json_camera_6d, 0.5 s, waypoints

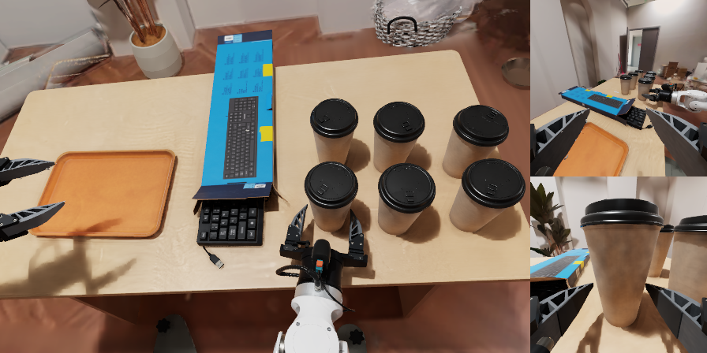R 119 72 710, 19 -77 60, 98 9 -20, 83. L -343 13 600, 89 -32 33, 45 73 -51, 83. Camera 703, -13 -52 -84
{"right": {"position": [0.119, 0.072, 0.710], "rotation": [-0.104, -0.628, -0.771, 0.975, 0.088, -0.203], "gripper": 0.083}, "left": {"position": [-0.343, 0.013, 0.600], "rotation": [0.076, -0.605, -0.792, 0.450, 0.730, -0.514], "gripper": 0.083}}

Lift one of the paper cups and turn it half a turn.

{"right": {"position": [0.125, 0.054, 0.725], "rotation": [-0.103, -0.634, -0.767, 0.975, 0.086, -0.203], "gripper": 0.062}, "left": {"position": [-0.305, 0.009, 0.593], "rotation": [0.071, -0.580, -0.811, 0.335, 0.780, -0.528], "gripper": 0.083}}
